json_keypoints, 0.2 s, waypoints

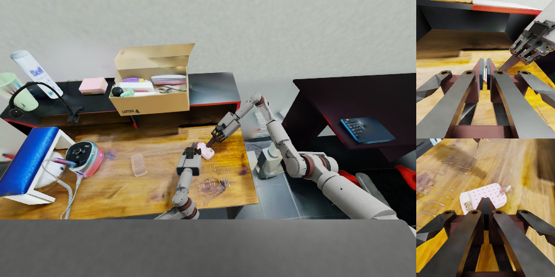R 584 -13 43, -31 63 -71, 90 44 1, 0. L 537 52 107, 89 -7 -46, -4 -100 8, 5. Base. Head 0 55. Camera 114 -3 765, 58 -1 -82, 0 -100 1
{"right": {"points": [621.3, -89.3, 128.0, 575.2, -17.6, 42.9, 593.2, -8.7, 43.1]}, "left": {"points": [430.5, 61.0, 162.5, 536.3, 39.9, 108.5, 537.3, 64.4, 106.5]}, "base": [0.0, 0.0, 0.000], "head": [0.000, 0.958]}

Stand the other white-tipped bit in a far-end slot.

{"right": {"points": [619.3, -89.0, 125.9, 573.1, -18.1, 40.2, 591.0, -9.2, 40.3]}, "left": {"points": [438.3, 65.2, 158.6, 548.4, 46.1, 113.6, 549.5, 67.1, 112.4]}, "base": [-0.2, 0.1, 0.000], "head": [0.000, 0.956]}
